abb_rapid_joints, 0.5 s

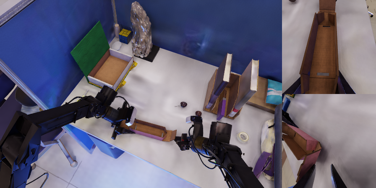R joints 2 113 69 -19 -42 -3, 417 -164 27, 27 69 -67, 37 -71 -59, 28. L joints -16 133 94 -26 48 62, 429 19 10, -1 -82 -58, -100 2 0, 49. Camera 166 -77 747, 50 13 -86, 24 -97 0
T_ROB_R: MoveAbsJ [1.7,113.4,68.5,-18.7,-42.2,-3.5], vmax, fine, tool0;
T_ROB_R: g_MoveTo 27.7;
T_ROB_L: MoveAbsJ [-15.7,132.6,93.5,-25.9,48.5,62.1], vmax, fine, tool0;
T_ROB_L: g_MoveTo 49.0;

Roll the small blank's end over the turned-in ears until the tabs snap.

T_ROB_R: MoveAbsJ [6.5,109.1,63.0,-7.8,-36.4,27.2], vmax, fine, tool0;
T_ROB_R: g_MoveTo 26.6;
T_ROB_L: MoveAbsJ [-15.8,132.4,93.0,-25.6,48.6,61.8], vmax, fine, tool0;
T_ROB_L: g_MoveTo 39.1;
